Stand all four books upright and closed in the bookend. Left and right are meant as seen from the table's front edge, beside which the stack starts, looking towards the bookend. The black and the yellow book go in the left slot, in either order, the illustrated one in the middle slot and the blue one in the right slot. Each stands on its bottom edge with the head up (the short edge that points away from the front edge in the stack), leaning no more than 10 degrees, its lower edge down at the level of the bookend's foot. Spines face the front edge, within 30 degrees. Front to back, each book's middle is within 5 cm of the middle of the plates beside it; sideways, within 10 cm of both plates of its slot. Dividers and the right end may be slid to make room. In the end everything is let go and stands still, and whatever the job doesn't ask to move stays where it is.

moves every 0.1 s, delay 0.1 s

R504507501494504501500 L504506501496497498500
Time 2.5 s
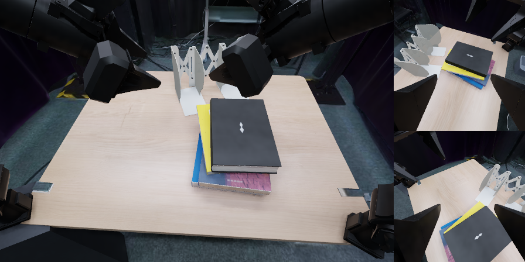C550 R511546327435564542556503583085 L481548324570565530539501408086

R507513501488509502500 L508511503493495495500
R516525504477519504500 L515523506485490490500
R522532507470526506500 L520531508479487487500
R529535510467533507500 L522539509474485485500
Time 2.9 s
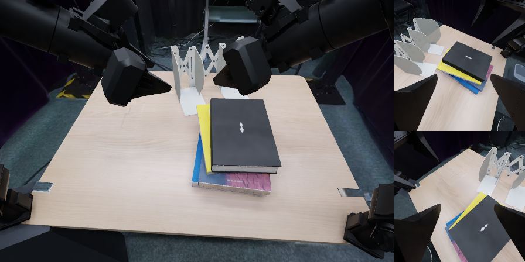C550 R516553328440570539569522569085 L485555325572563528547485413086

R532534511467536508500 L522539509474484484500
R535532512468538508500 L520542508473485485500
R536530513469540508500 L519541507472485484500
R536528512471541507500 L515542507471486484500
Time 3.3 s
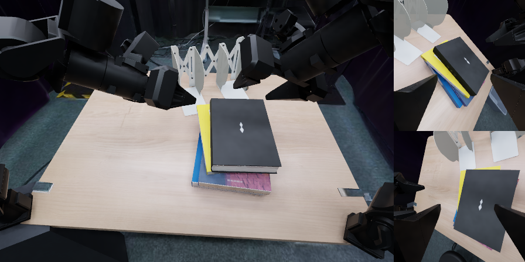C550 R529567332451581532587549510085 L493571329579556524557446438086

R535528510472542507500 L513541505471486484500
R533529507472542507500 L509540504470487484500
R532530505472542507500 L506538502470488484500
R529532502472542507500 L503532501473490487500
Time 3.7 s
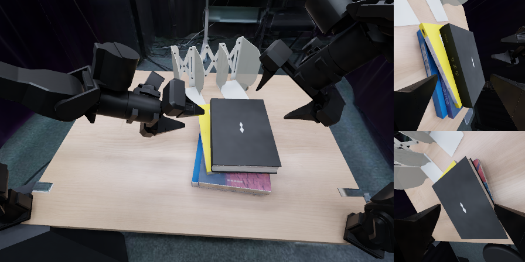C550 R543578335461588525568546443085 L498588330586547520550417477086

R527533500472542507500 L501526500477492489500
R521535495471539506500 L500515500487495494500
R517535494471537505500 L500508500494498497500
R510527493478527504500
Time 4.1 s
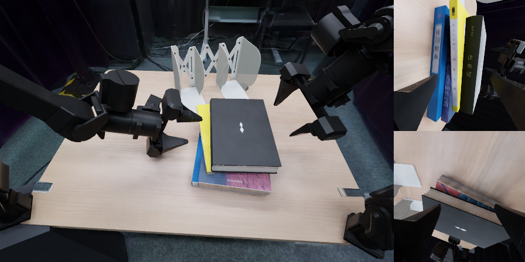C550 R553591334464593510520518404085 L498597330590540517540408506086

R506519494485518503500
R502509497493508501500
R501503499498503500500
hold
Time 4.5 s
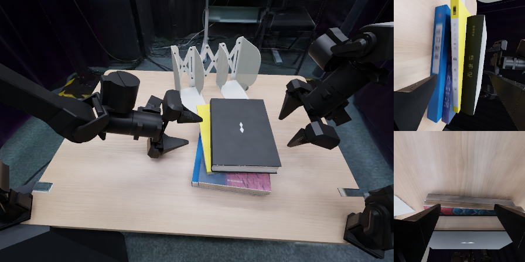C550 R555598332463593501497500400085 L499597330590540517539408506086

hold
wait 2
R497502501 L502501500
R494504501 L504503501
R488509501 L508505501
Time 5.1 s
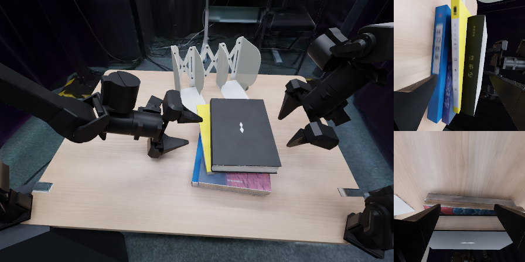C550 R554598332463593502498501400085 L499598331590540517540408506086

R484512502 L510508502
R484510503499499500500 L509507502
R486507503 L506504502500499500500
R488503506500498500500 L503502501
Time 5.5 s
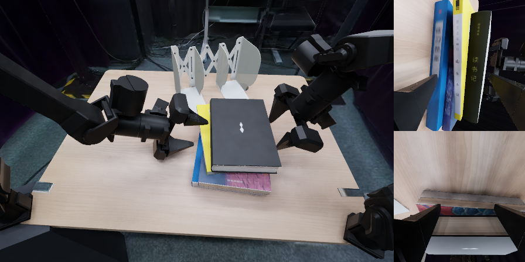C550 R549602333463593501498500400085 L502600331590540517539408506086

R488501507501496500500
R486500508500495500500
R484500509500494501500
R483499509500494501500
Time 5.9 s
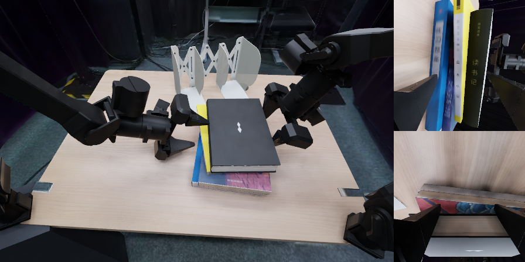C550 R545603335464593499502500400085 L503601331590540518540408506086

R482499508500495501500
R480498505501495500500
R480499502501495500500
R479499501500495501500
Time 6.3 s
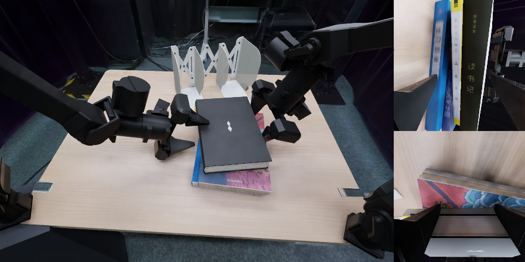C550 R537603338464593497511500401085 L503601331590540518540408506086

R479499500500496501500
R480499500500496501500
R480499500500496501500
R485499500500497501500
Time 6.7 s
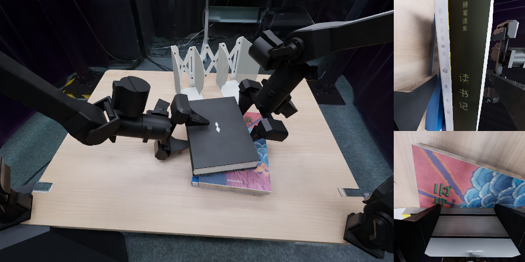C550 R530603338464593495516501401085 L503601331590540518540408506086

R489499499
R494499500
R497499500
hold
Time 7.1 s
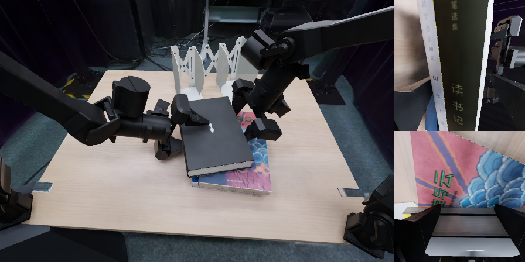C550 R527603338464593494518501402085 L503601331590540518540408506086

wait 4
L500496500
R501500500 L500493500
R503500500 L501484500500500497500
R504500501500499500500 L501478500501500495500
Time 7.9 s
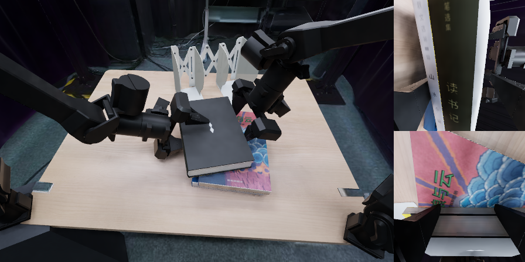C550 R527603338463593494518500402085 L503599331590540518539408506086

R504500501 L502475499501500494500
R505501501 L503474500502500493500
R504501501 L506480501502500495486
R504501501 L508487501502501497486
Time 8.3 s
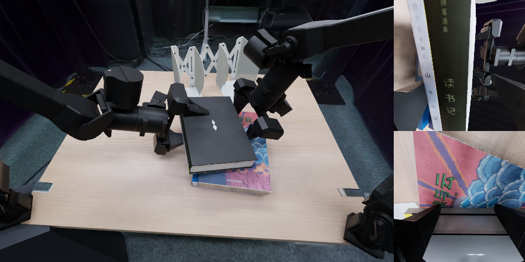C550 R528603339463593493518500402085 L503592331592535519534406506083

R503501500 L510494502501501500482
L510498502500500502488
R505498498 L508499501500500502460
R508497496 L508496501501500500475
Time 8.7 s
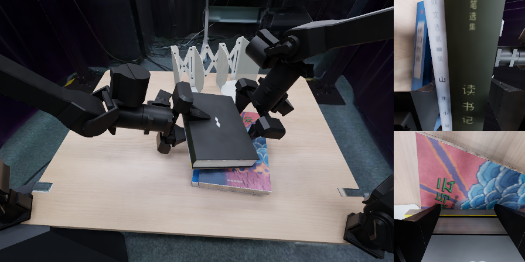C550 R529603339463593494518501402085 L505593332591538518537407507052

R512496494 L505496501501500499478
R514494494 L503494501501500499483
R513495495 L502494501501500499483
R510497497 L502494501501501498483
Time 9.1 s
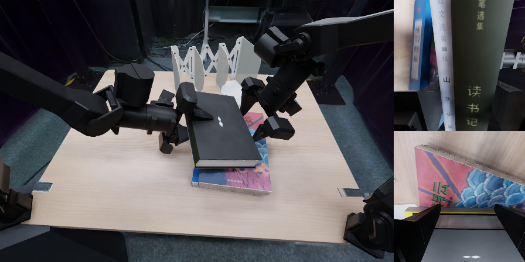C550 R533600337462592493519501402085 L507593332590539518538408507046

R506500499 L501495501
R503500499 L501495500
L501495500
L501497500
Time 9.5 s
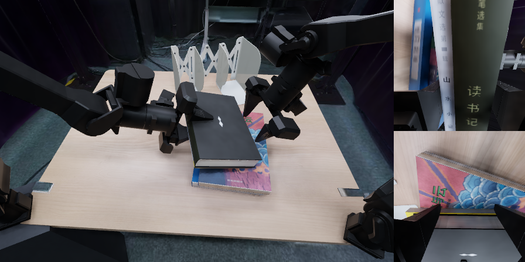C550 R535600336462592493519501402085 L507593332591538518538408507046

R502502500 L501497501
R501502499 L501498501
hold
hold
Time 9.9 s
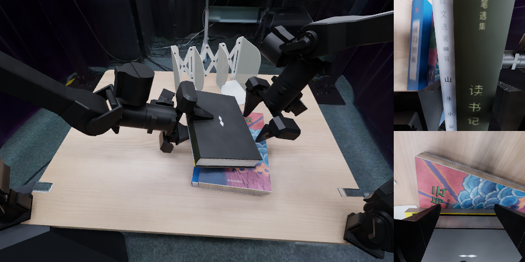C550 R535600336463592493519500402085 L507592332591538518537407506045

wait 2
R502494502501501496500 L499493499501500500490
R504489503503501493500 L498487499
R503478504506501490500 L490476500508500502490
R503470502508501487500 L482466502515499503490
R496464501511499488500 L473462503524499505490
